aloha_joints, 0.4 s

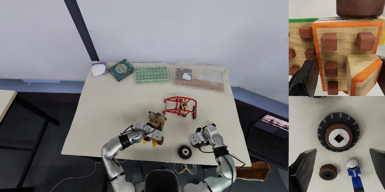R joints -66 -74 57 18 -2 -12 83, 294 -267 91, 2 0 -100, 92 38 2, 70. L joints -92 50 -70 -5 -22 42 -69, 299 31 126, 6 -34 -94, -94 30 -17, 63. Camera 71 60 1021, 48 2 -88, 4 -100 0
[-1.611, 0.865, -1.220, -0.094, -0.388, 0.733, -1.208, 0.78, -1.157, -1.294, 1.001, 0.318, -0.028, -0.202, 1.452, 0.87]

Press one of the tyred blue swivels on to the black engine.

[-1.611, 0.865, -1.220, -0.094, -0.388, 0.733, -1.208, 0.62, -1.160, -1.302, 1.025, 0.334, -0.013, -0.201, 1.442, 0.88]
